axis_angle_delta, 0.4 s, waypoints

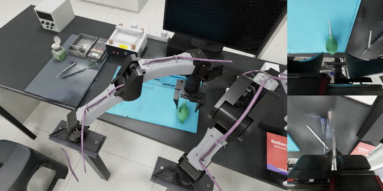R 290 -391 64, 14 -8 -99, 21 -97 11, 9. L 271 -163 70, 2 -3 -100, 12 -99 3, 76. Camera -199 -146 783, 53 21 -82, 36 -93 0

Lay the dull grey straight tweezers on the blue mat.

right position: 0.0 0.0 0.0; gripper: 0.0
left position: 0.1 -0.2 0.8; rotation: -0.70 -0.72 0.02 1.4; gripper: 7.6
